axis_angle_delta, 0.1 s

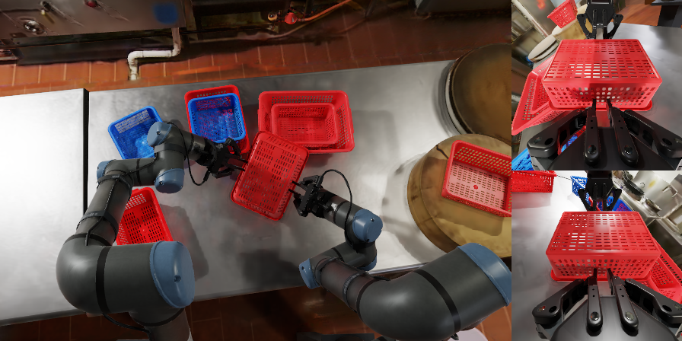R 518 -155 94, 56 51 -65, 83 -39 40, 22. L 598 11 88, -5 -76 -65, -83 40 -40, 22. Camera 161 25 1255, 34 -5 -94, -2 -100 4

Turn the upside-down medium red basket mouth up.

right position: -0.2 0.2 0.3
left position: -0.4 -0.3 0.4; rotation: -0.41 0.70 -0.59 0.1; gripper: 2.2
